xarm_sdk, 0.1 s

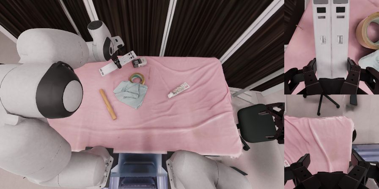R 191 -513 322, 1 -1 -100, -100 -3 -1, 85. L 605 182 115, 8 -13 -99, -85 -52 0, 58. Camera 91 -7 858, 36 1 -93, 5 -100 0
right.set_servo_cartesian([190.5, -512.8, 322.1, -179.6, -0.6, -88.4])
right.set_gripper_position(850)
left.set_servo_cartesian([604.5, 182.3, 114.8, 179.9, -8.6, -58.5])
left.set_gripper_position(579)

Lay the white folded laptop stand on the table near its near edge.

left.set_servo_cartesian([603.2, 183.1, 117.8, 180.1, -8.4, -58.7])
left.set_gripper_position(180)
